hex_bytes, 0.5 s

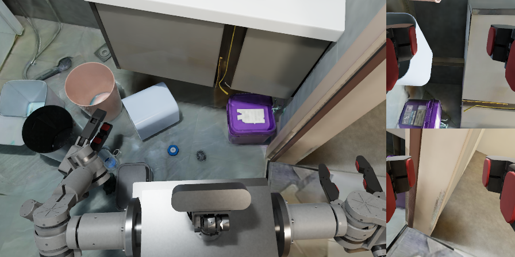R 531 1053 244, -5 35 93, 95 -27 16, 106. L -386 1242 494, 37 9 92, 8 -99 7, 106. Camera 1570, 0 94 34, 100 0 0

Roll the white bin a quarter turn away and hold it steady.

8008008008008008000005FE6497937F9987698000
